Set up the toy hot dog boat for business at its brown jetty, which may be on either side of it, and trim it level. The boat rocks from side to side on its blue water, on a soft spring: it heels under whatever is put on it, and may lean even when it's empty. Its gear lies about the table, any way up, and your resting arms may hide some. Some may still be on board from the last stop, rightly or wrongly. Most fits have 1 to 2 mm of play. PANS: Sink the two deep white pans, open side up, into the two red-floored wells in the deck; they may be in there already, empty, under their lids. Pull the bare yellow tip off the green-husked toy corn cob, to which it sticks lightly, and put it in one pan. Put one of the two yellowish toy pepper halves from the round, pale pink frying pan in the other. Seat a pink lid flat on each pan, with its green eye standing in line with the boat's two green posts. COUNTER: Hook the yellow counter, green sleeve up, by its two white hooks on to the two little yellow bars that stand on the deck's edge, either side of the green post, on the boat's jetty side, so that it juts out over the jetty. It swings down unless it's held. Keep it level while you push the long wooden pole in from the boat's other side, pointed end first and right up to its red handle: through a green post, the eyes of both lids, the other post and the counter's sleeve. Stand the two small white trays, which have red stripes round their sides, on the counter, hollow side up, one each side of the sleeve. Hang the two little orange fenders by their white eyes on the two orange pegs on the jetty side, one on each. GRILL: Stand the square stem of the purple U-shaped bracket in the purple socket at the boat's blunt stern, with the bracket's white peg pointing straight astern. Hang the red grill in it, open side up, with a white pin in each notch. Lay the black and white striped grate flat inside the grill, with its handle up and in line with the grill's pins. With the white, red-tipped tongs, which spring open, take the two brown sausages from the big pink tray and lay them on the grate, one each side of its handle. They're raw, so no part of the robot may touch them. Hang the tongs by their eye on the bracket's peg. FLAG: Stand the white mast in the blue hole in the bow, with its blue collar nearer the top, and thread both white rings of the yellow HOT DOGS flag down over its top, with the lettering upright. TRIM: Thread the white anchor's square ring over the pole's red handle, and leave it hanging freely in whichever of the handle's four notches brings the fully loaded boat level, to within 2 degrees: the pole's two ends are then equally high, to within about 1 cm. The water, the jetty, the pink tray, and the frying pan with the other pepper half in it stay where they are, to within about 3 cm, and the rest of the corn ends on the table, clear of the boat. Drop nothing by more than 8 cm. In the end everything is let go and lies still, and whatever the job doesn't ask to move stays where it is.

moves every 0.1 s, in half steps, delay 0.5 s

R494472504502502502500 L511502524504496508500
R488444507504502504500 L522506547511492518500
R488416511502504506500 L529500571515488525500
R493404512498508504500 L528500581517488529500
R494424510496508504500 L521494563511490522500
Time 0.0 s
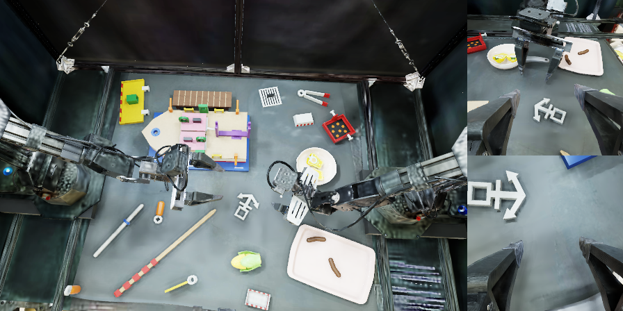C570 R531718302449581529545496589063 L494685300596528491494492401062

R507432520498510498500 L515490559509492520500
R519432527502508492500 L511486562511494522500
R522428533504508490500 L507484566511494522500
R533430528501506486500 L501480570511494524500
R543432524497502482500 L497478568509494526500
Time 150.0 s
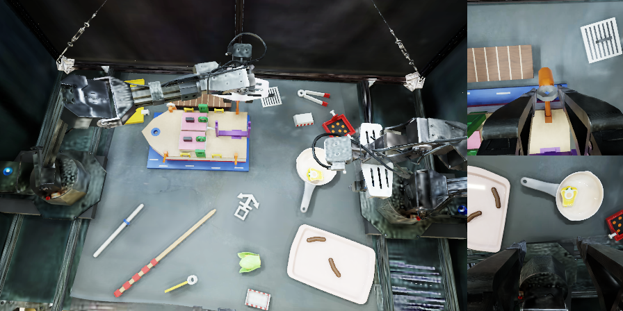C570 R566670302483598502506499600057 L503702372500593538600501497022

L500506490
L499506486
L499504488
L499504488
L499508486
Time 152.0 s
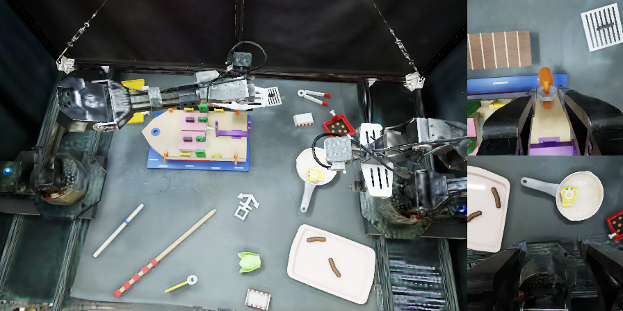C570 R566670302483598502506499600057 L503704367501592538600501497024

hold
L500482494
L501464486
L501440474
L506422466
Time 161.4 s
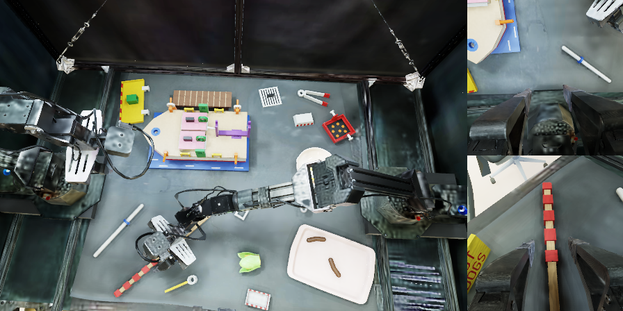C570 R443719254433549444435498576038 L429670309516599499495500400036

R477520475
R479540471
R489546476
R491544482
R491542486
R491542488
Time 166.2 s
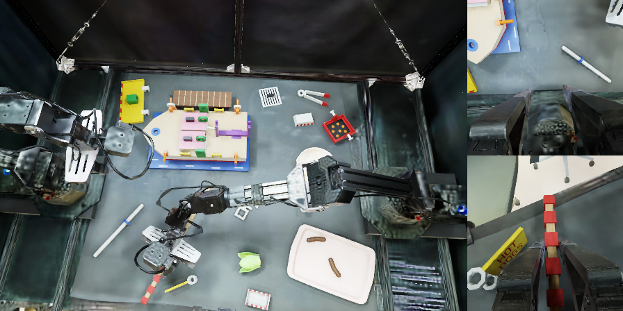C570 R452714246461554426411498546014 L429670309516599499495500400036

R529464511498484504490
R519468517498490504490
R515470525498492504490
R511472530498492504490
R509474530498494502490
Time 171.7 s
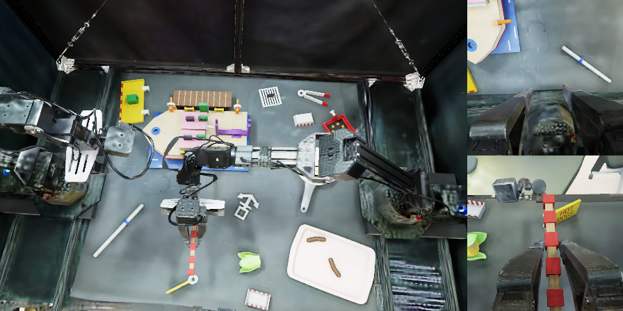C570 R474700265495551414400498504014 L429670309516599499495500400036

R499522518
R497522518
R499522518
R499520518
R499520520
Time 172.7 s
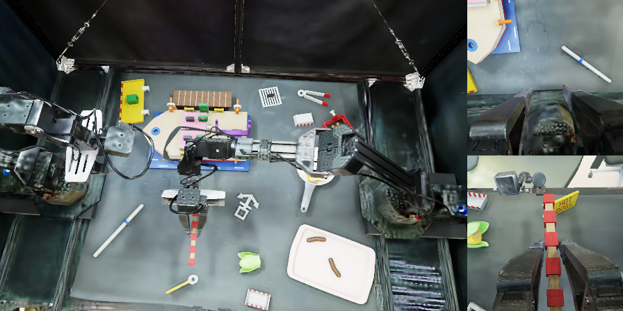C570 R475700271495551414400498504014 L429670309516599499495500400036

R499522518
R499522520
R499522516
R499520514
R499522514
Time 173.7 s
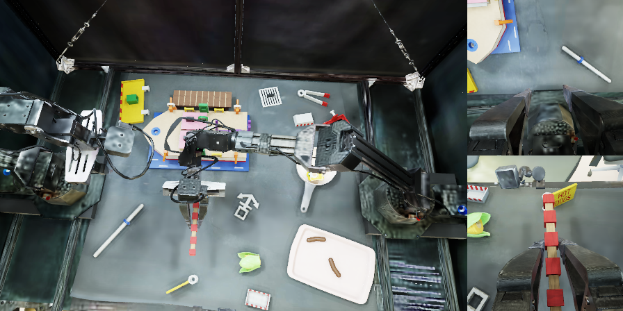C570 R475700276495551414400498504014 L429670309516599499495500400036

R499522516
R499522518
R499522518
R499522518
R499522518
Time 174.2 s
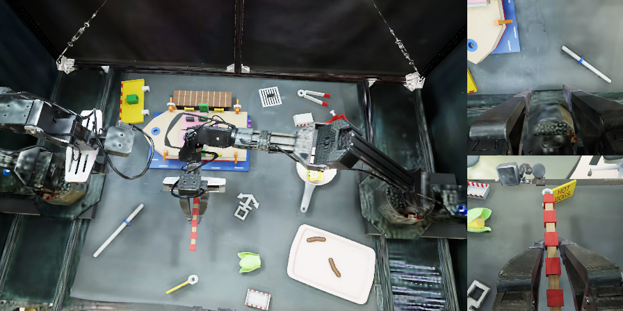C570 R475700279495551414400498504014 L429670309516599499495500400036

R499522518
R499520514
R499520516
R499520516
R499520518
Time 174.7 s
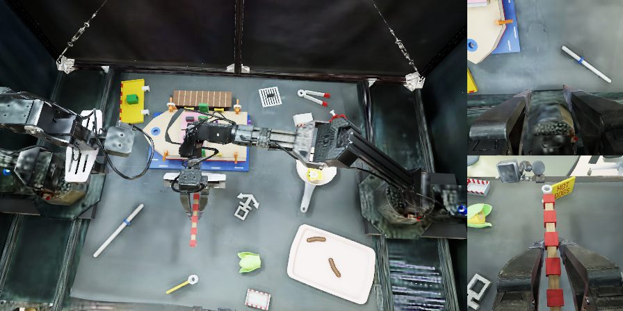C570 R475700282495551414400498504014 L429670309516599499495500400036

R499520520
R499522522
R499522520
R499522514
R499520514
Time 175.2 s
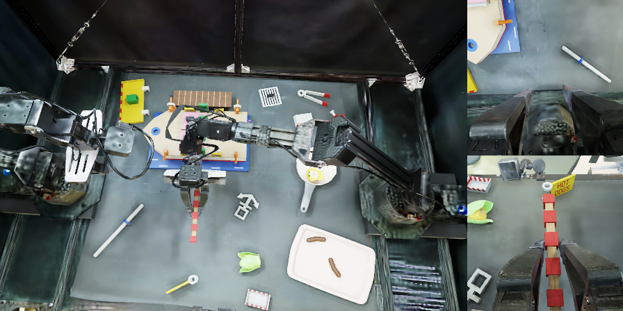C570 R475700284495551414400498504014 L429670309516599499495500400036

R499520516
R499522518
R499522522
R499522522
R499522520502502496490
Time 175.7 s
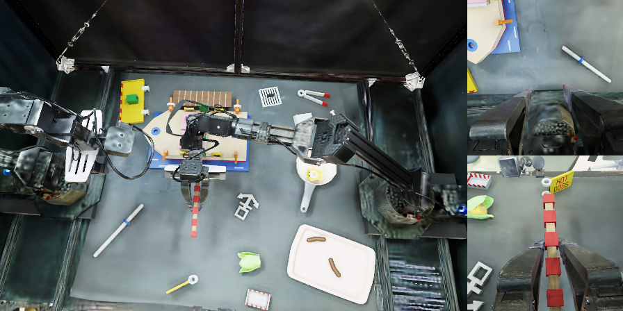C570 R475700287495551414400497504014 L429670309516599499495500400036

R499522514
R499518516
R501520516
R501520518
R501518520
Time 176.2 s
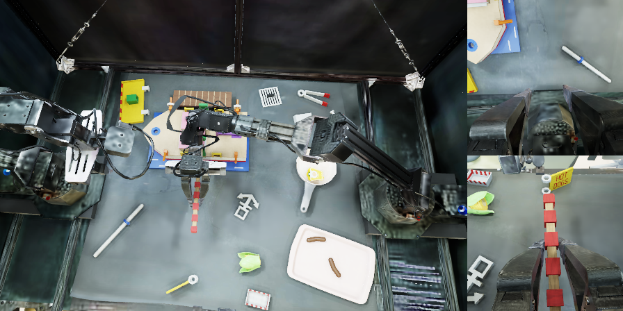C570 R475700290495551414400497504014 L429670309516599499495500400036

R501520520
R501520520
R501520516
R500520510
R500520506
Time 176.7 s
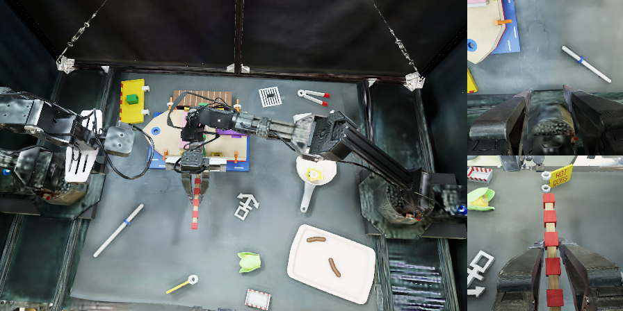C570 R475700293495551414400497504014 L429670309516599499495500400036

R500520504
R500520506
R500520506
R498516504
R500512502
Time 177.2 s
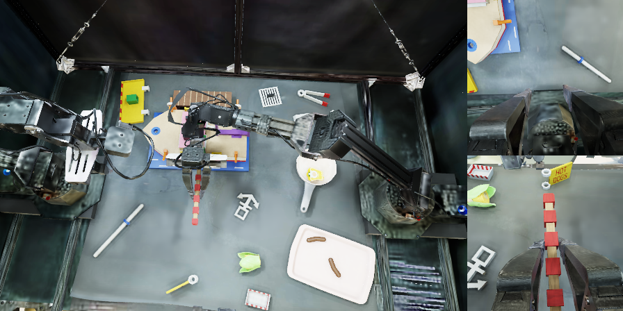C570 R476699295495551414400497504014 L429670309516599499495500400036

R500508502
R500504504
R500502504
hold
hold
hold
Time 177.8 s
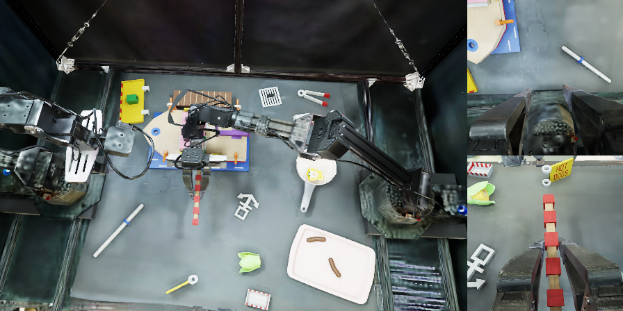C570 R476702295495551414400498504015 L429670309516599499495500400036

R500498500500498500514
R500500500500498500514
R500500500500500500511
R500498496
R500498496
R500498496
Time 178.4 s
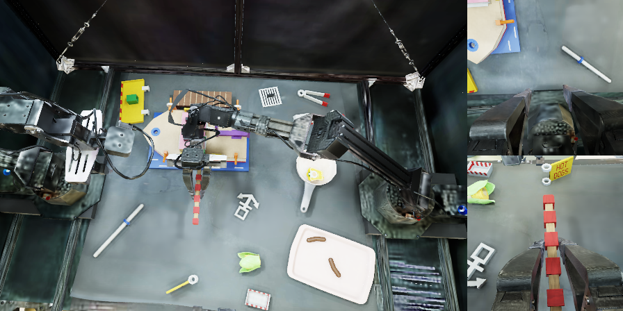C570 R476702295496551414400499504016 L429670309516599499495500400036

R500498496
R501488514
R501480528
R501484526
R502478544
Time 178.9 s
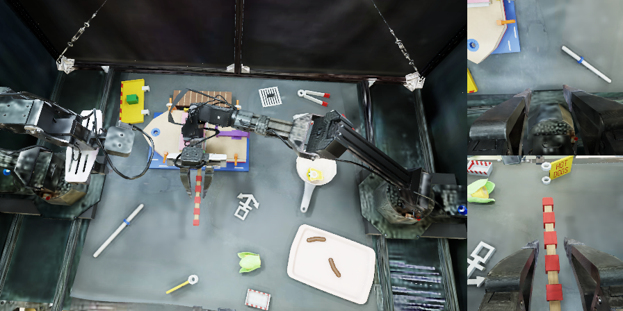C570 R476702296496552414400499505027 L429670309516599499495500400036

R503468560
R502476548
R501490528
R498498508
R498500494
R500502494
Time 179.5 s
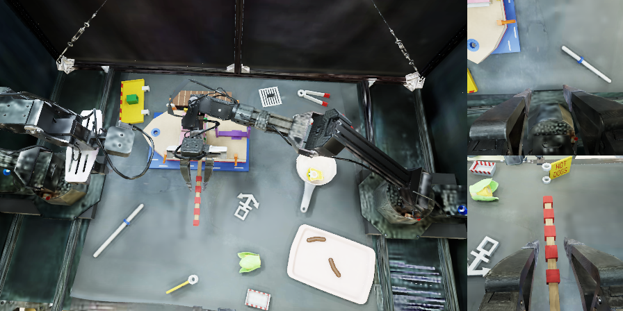C570 R476698301496552414400499504027 L429670309516599499495500400036

R500502494
R500502494
R500502494
R500502494
R500502496
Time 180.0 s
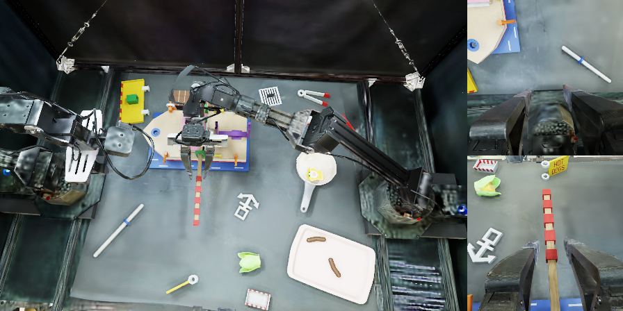C570 R476696307495552414400499505027 L429670309516599499495500400036

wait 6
R504474490506504494500
R509446478513510487500
R507440480514508491500
R511420481516510493500
R520418489518516489500
R522408491520518489500
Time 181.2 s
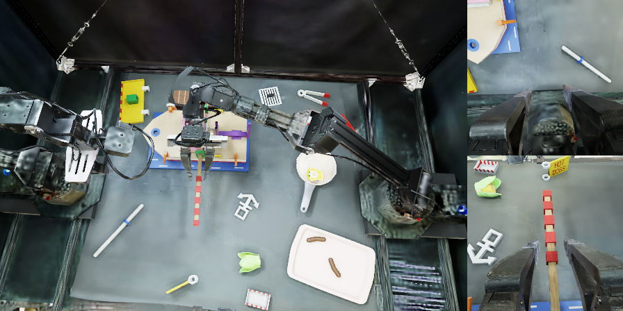C570 R476696306496551414400500505027 L429670309516599499495500400036

R530406489520518489500
R535410486520520489500
R539412486520522489500
R543414486520522491500 L511510520500498502500
R549418488518522491500 L522520537502496502500
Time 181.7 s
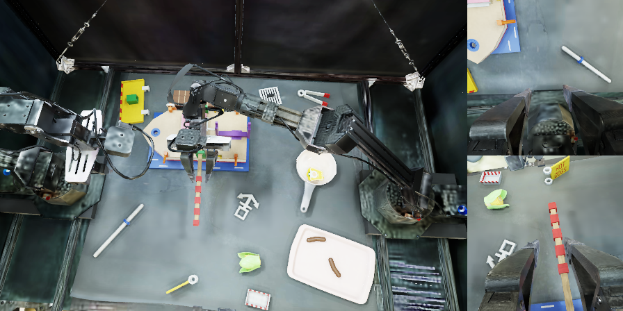C570 R479685302495560420402510514027 L429670309516599499495500400036

R551422488518524491500 L530526551502492504500
R534446492512516495500 L520520537500494504500
R538452492512516497500 L518522543
R548452492514520493500 L523526557500496502500
R558438489516524493500 L525534573502492504500
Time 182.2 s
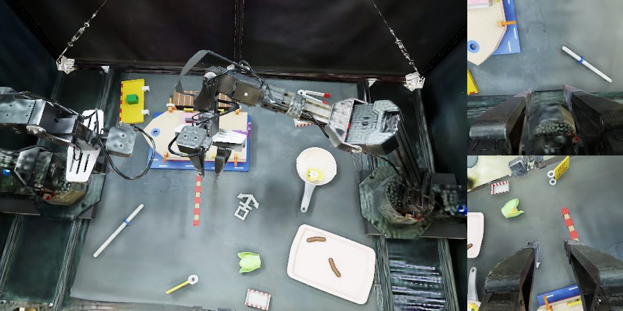C570 R487669299491571430406518531027 L430671310516599499494500400036

R542452490512516497500 L518524553502494502500
R544460492512516497500 L512524553500494502500
R552466496514522495500 L509528564
R562458493514526497500 L510532578500492502500
R546466494510518500500 L505522560500492500500
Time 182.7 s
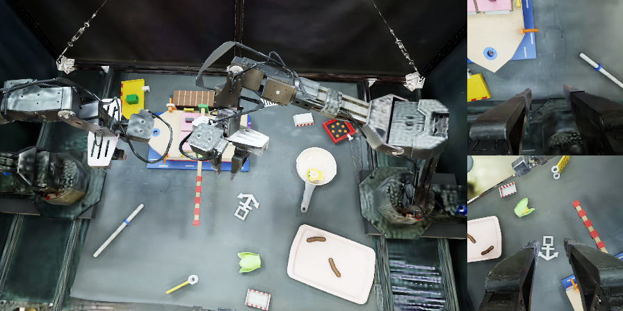C570 R497657297486578439413520546027 L436677321513599500496501400036

R544480496510518496500 L501524556500496500505
R550490500510522492500 L499526564500496500505
R556488497512526493500 L494532576500494500500
R542490500510518496500 L495522558500494500500
R540502502510518494500 L489522559500494500500
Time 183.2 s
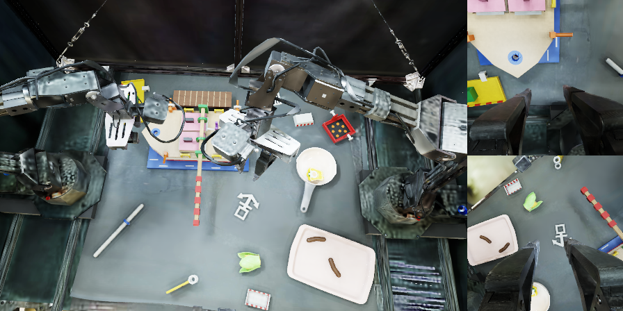C570 R508648295480584449422518559027 L439683334510599501499501400036

R544512504508522490500 L485526563500494500500
R550514506510526490500 L479530575502492498500
R536510504508518494500 L483522557500494498500
R534516506508518494500 L479522555500494498500
R538524506508522490500 L473526557
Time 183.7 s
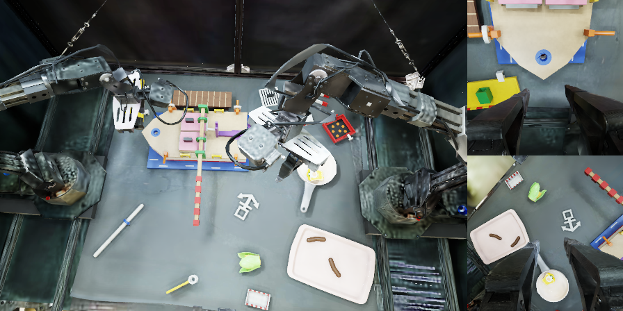C570 R519645294477588458432517571027 L438690347509600501501501400040

R544528508509526488500 L467530568500492500500
R532522507508518490500 L472522553502492500500
R534526508508518492500 L470524549
R541532512510522492500 L462526554502496498500
R549534512512526489500 L453532560500494500500
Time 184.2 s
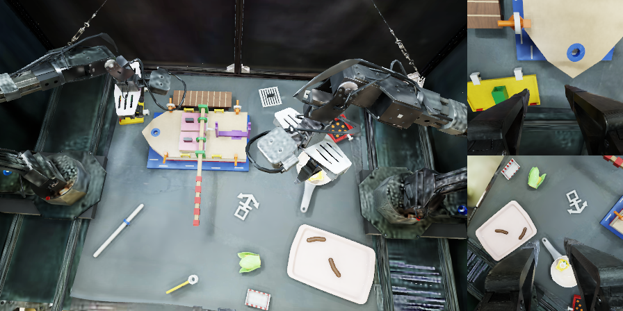C570 R529647294477591466445517582027 L434696359508600501503501400040

R535526510508520492500 L462522546500492500500
R535530510508518492500 L460522542500494498505
R539536514510522492500 L454526546502496498505
R547540516512526491500 L442532555500492498500
R535532514510518494500 L454524540500492500500
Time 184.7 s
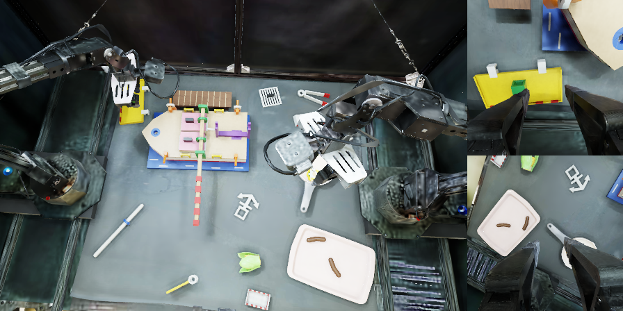C570 R539652294479594475460515590027 L428703372508600502505501400040

R539536516510522494500 L477508521
R545542522512528491500 L492498508
R547544522514528491500 L498494502
R527532517510516494500 L498494500
R521528515508514496500 L498496498
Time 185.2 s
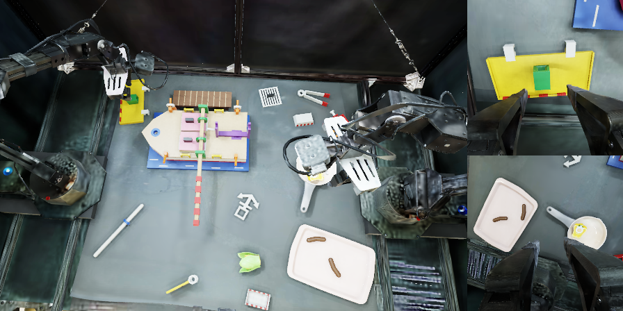C570 R549657296480597484476511596027 L418710382507600501508500400045

R519528517508514496500 L500496496
R519528517508514496500 L500496496
R517526513508512496500 L500496494502502498500
R513524511506512496500 L498496492
R509520512506508496500 L498496492
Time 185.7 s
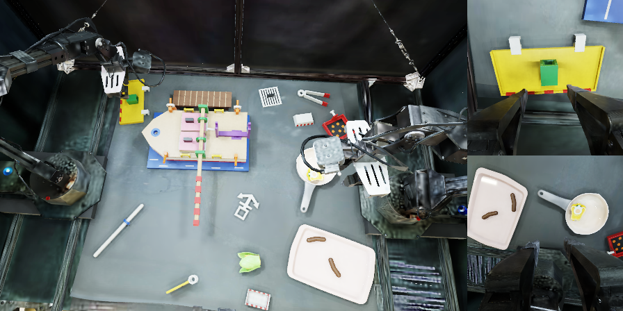C570 R559663298481598493492505600027 L416711383507600501510500400045

R507516512504508496500 L498496492
R505516512504508496500 L498494492
R505516512504508496500 L500494490
R505516512506508496500 L500496492
R502514510504506496500 L500498494
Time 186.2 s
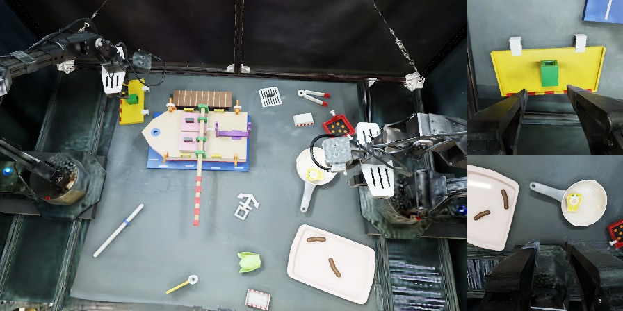C570 R564667300481598499500502600027 L416711383507600501509501400045

R498510508504504496500 L500500496
R494510508502502496500
R494508508
R494508508
R494508508
